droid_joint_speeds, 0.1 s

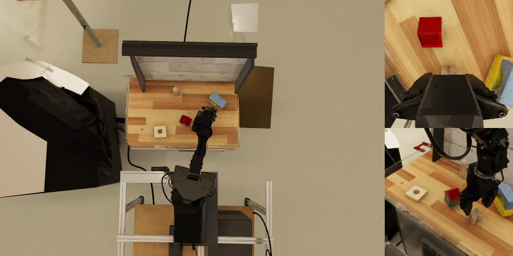R joints -12 7 37 2 45 -79, 254 -57 52, 1 0 -100, 90 -43 0, 44. Camera 98 -7 1287, 11 0 -99, 2 -100 0

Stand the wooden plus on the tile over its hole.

[-0.01, 0.08, 0.04, -0.02, -0.15, 0.05, 0.10]
